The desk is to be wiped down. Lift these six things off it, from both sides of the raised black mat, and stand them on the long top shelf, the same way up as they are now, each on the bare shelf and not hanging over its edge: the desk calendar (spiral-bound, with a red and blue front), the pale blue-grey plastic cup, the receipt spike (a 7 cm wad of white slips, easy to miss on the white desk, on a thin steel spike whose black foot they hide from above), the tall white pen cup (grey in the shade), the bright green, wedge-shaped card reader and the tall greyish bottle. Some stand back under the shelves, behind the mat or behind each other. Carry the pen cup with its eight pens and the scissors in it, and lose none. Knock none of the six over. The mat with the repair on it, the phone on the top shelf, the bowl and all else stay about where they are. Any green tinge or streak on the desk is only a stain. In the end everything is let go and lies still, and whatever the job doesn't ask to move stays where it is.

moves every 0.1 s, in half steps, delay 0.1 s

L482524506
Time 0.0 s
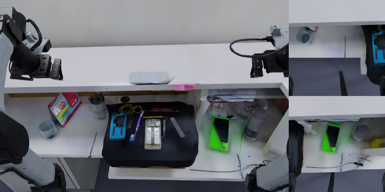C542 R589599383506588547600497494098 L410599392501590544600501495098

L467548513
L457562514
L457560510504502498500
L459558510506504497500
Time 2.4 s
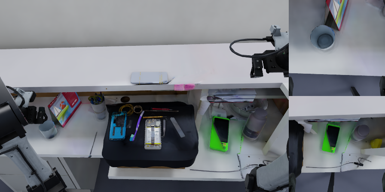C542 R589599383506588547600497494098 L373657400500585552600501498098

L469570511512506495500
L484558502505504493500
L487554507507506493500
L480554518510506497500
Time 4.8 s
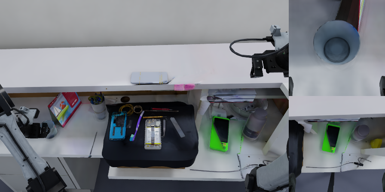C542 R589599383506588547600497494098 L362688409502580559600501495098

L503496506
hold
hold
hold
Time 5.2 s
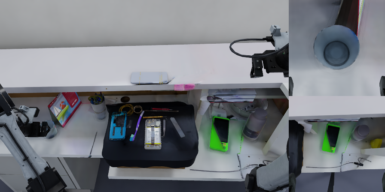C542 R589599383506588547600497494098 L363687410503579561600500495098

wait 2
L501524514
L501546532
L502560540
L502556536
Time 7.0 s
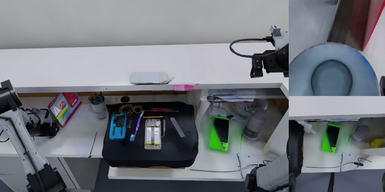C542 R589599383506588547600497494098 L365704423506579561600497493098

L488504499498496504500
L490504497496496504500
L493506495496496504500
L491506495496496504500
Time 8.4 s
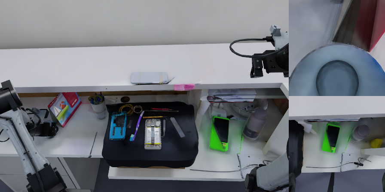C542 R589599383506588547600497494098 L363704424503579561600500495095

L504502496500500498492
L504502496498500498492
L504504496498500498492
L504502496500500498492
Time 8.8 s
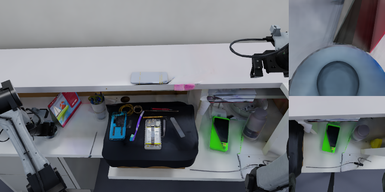C542 R589599383506588547600497494098 L363704424503579561600500495083

L504502496500500498492
L504502496498500498492
L502500500500500500492
L502500500500500500492
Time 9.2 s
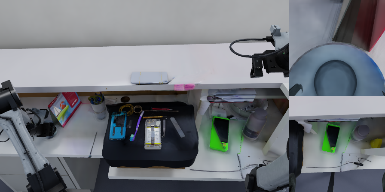C542 R589599383506588547600497494098 L363705423503579561600500495073

L502500500500500500495
L502500500500500500495
L501480494500500500506
L501462488
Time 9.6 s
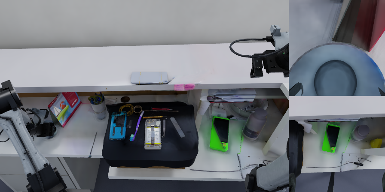C542 R589599383506588547600497494098 L363705423503579561600500495073

L497432468
L490404457
L479368452511504507500
L469348451515504511500
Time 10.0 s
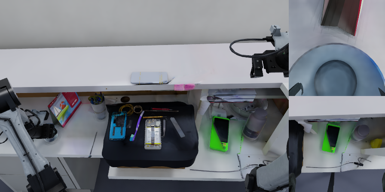C542 R589599383506588547600497494098 L367700415507583555600494496073

L475340452515506513500
L486342457515508513500
L493342469515508511500
L496340476515506511500
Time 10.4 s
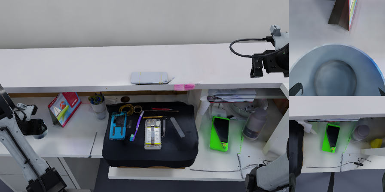C542 R589599383506588547600497494098 L365679405506583555600494497073

L499336488515504513500
L494328501516502515500
L491318513518502516500
L484360520520502516500
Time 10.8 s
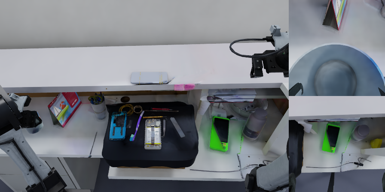C542 R589599383506588547600497494098 L369659399508584554600492497073

L490364519518502516500
L506360518511500511500
L511332525513498513500
L499356530518498516500
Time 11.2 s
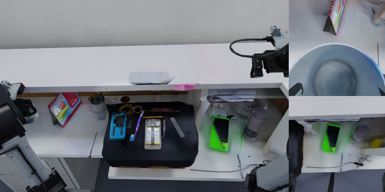C542 R589599383506588547600497494098 L371642399508583555600492497073

L502364536516498515500
L512370539509496509500
L508392537511498511500
L495430527511496511500
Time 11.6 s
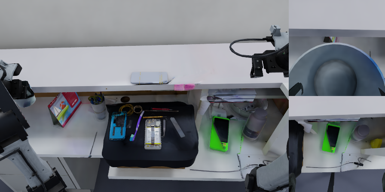C542 R589599383506588547600497494098 L374623404506581558600496496073

L491470507505496506500
L490474505503496506500
L491472507505498506500
L491470507507498507500
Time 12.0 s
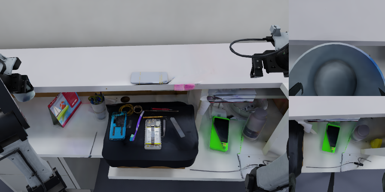C542 R589599383506588547600497494098 L374620405504581559600496497073

L493474507505500508500
L496484502
L498486502
L500494500
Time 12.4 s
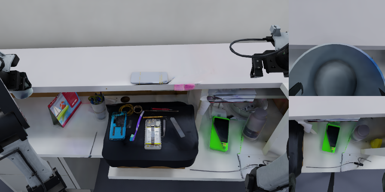C542 R589599383506588547600497494098 L373617406502580560600499498073

L502496500
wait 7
L510476523
L521454548
L524454574502500500500
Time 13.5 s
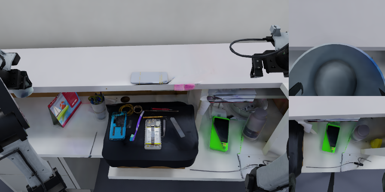C542 R589599383506588547600497494098 L375614408501580560600501497073

L518482583499498494500
L514510577493494491500
L510520579491494491500
L510520581493494495500
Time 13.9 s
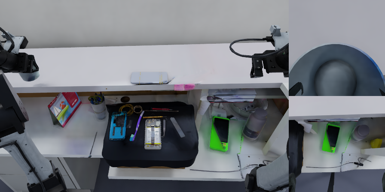C542 R589599383506588547600497494098 L380606421503578563600503493073

L511522585493494495500
L504524556493492495500
L499534550493492495500
L497540547494492497500
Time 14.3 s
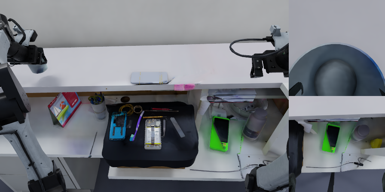C542 R589599383506588547600497494098 L383607433503578562600502492073

L499542550496494496500
L498540538494496497500
L494542525496496496500
L492540519496496496500
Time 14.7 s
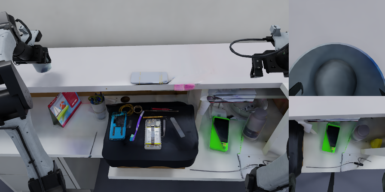C542 R589599383506588547600497494098 L384610439503579562600502493073

L493548513496496496500
L497558508491496495500
L498566504489496493500
L500564502489496493500
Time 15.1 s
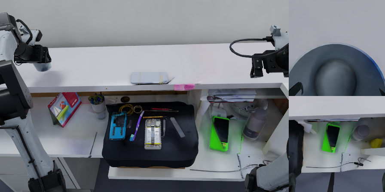C542 R589599383506588547600497494098 L383611441502577564600503493073

L500562502489496493500
L500560502489496495500
L498550502489496495500
L498548498489496495500
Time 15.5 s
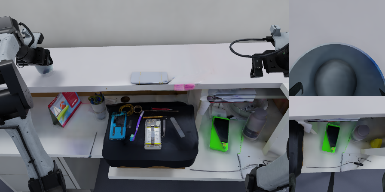C542 R589599383506588547600497494098 L383614442502577564600503493073

L498544498489496495500
L498544498489496495500
L498544498491496495500
L498544498491496495500
L498538500491498495500
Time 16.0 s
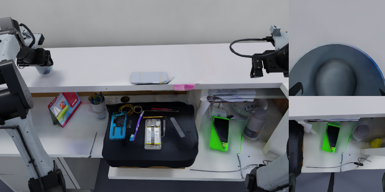C542 R589599383506588547600497494098 L383616441502578563600502494073

L498524502494498497500
L498514500
L500504500
hold
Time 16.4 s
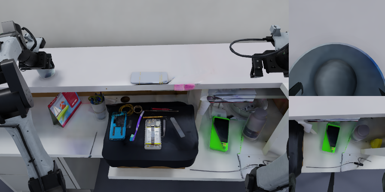C542 R589599383506588547600497494098 L383619442503580561600500495073

hold
L500500498500500500526
L500500498500500500526
L500500498500500500513
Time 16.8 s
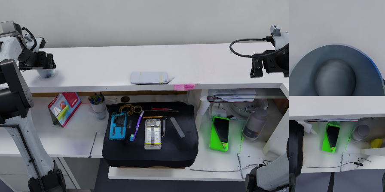C542 R589599383506588547600497494098 L383619442503580561600500495091

hold
hold
hold
L500478482
L498456464
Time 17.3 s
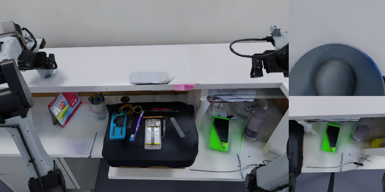C542 R589599383506588547600497494098 L383620441503580560600500495098

L496422442
L495382432511502505500
L481378436521502506500
L477394448529504507500
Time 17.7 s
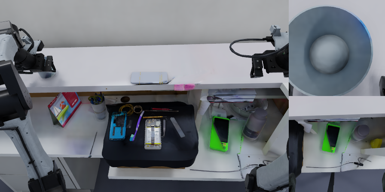C542 R589599383506588547600497494098 L384617432505584553600496497098

L474448446528506503500
L472500443526508499500
L483514455518508498500
L486520457518510496500
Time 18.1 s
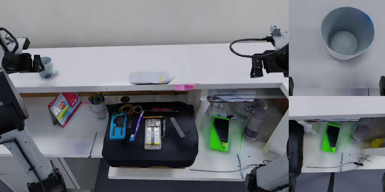C542 R589599383506588547600497494098 L378612423502577563600499499098

L484518459522510498500
L477522450522510498500
L479528454524510498500
L482534460526512497500
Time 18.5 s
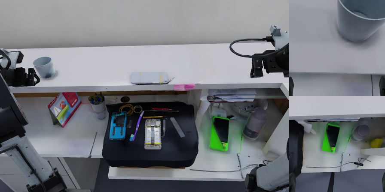C542 R589599383506588547600497494098 L372620416503573568600496499098

L484540459526512497500
L495520472520512498500
L498522482522514500500
L493528493528516501500
